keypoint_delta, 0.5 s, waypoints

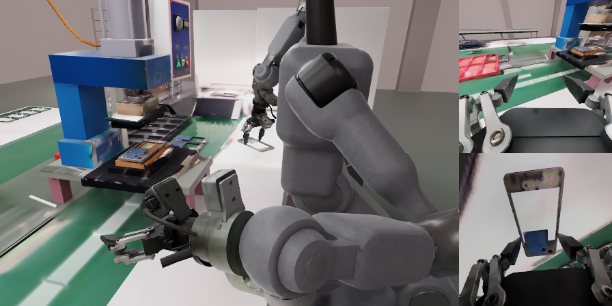R 103 456 1286, -14 97 20, -81 0 -58, 76. L -169 308 448, -79 27 55, 57 2 82, 88. Camera 511, 0 37 93, 100 -1 0

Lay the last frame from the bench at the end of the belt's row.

R463498539467494510496493506
